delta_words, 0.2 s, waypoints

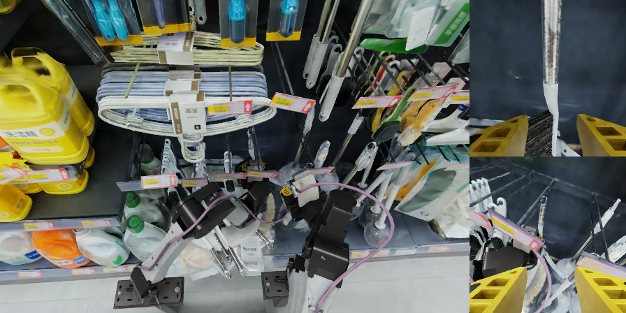R 166 660 363, -26 36 90, 90 -24 36, 43. L 71 874 572, -5 5 100, 99 -10 6, 43. Camera 1245, 0 82 57, 100 0 0

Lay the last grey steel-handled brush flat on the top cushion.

R right 0 tipaway 0 open 1 L down 10 away 39 tipaway 2 ccw 5 tipleft 2 open 1
